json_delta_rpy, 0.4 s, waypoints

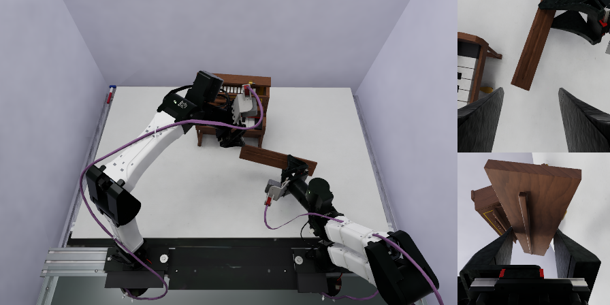R 294 -186 137, 83 52 -19, -31 16 -94, 57. L 310 -25 289, 10 -82 -56, -100 -9 -3, 58. Camera -159 19 971, 51 -1 -86, 1 -100 1

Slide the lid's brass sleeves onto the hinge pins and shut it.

{"right": {"position": {"x": 5.9, "y": 23.1, "z": 44.3}, "rotation": {"roll": -2.9, "pitch": -9.8, "yaw": 4.8}, "grip": 0.17}, "left": {"position": {"x": -2.3, "y": 0.9, "z": 0.7}, "rotation": {"roll": 0.0, "pitch": 0.4, "yaw": -0.3}, "grip": 0.62}}
